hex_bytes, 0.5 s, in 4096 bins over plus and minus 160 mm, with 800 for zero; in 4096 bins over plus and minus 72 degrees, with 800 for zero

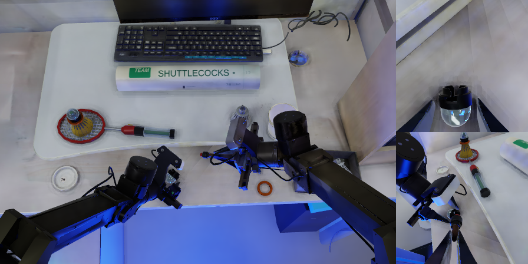R 44 765 308, -90 42 16, 25 16 95, 7. L -80 900 296, 42 76 49, 76 0 -65, 49. Camera 909, 0 90 43, 100 1 0

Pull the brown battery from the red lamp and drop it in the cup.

87F7CAABF8438528BEFFF7FB7F96C780080C81A6FB
